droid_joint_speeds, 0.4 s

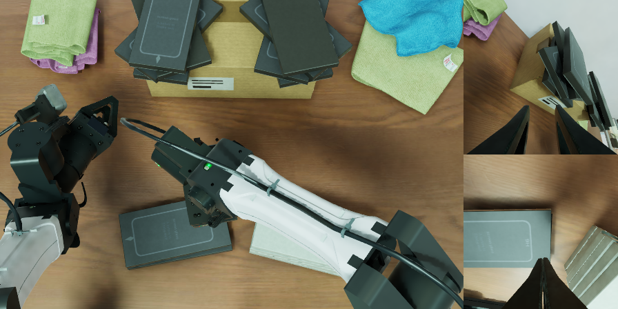R joints 52 108 81 -58 2 40, 234 36 95, 9 4 -100, 20 -98 -2, 0. L joints 4 81 27 32 23 -47, 390 223 161, 89 -30 -33, 8 -63 78, 27. Camera 32 11 904, 35 0 -94, 0 -100 0

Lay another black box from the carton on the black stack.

[0.00, -0.01, 0.00, 0.00, 0.00, 0.00, 1.00, -0.28, 0.50, 0.25, 0.66, -0.61, -1.14, 0.70]
